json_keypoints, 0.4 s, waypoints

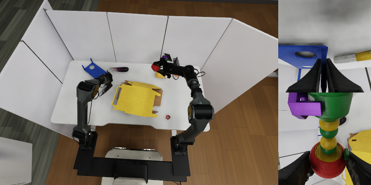R 431 -129 304, 47 75 -46, -20 -42 -88, 58. L 472 317 42, 39 52 -76, -80 60 0, 8. Camera -153 -38 1067, 46 2 -89, 5 -100 1
{"right": {"points": [374.6, -218.6, 359.9, 438.9, -112.2, 338.7, 423.5, -144.9, 270.1]}, "left": {"points": [425.9, 254.5, 133.7, 461.1, 325.3, 42.4, 483.3, 308.9, 42.4]}}

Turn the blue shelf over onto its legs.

{"right": {"points": [359.3, -200.0, 354.6, 421.9, -95.4, 329.0, 408.6, -123.3, 269.8]}, "left": {"points": [425.4, 255.2, 183.9, 464.2, 323.1, 92.3, 480.2, 311.1, 92.4]}}
